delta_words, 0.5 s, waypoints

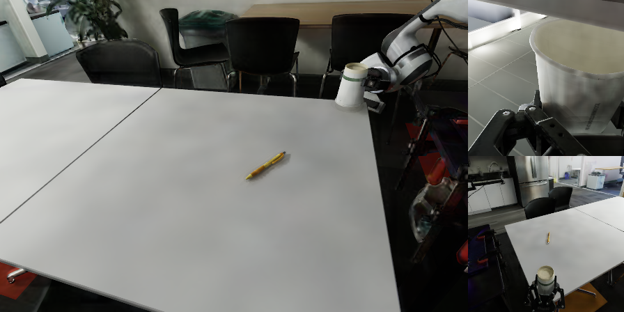R 333 333 773, -74 -30 -60, 63 0 -78, 67. Camera 427, -4 61 79, 100 7 0

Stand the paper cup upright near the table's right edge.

R right 6 up 63 tipnear 1 ccw 1 open 1
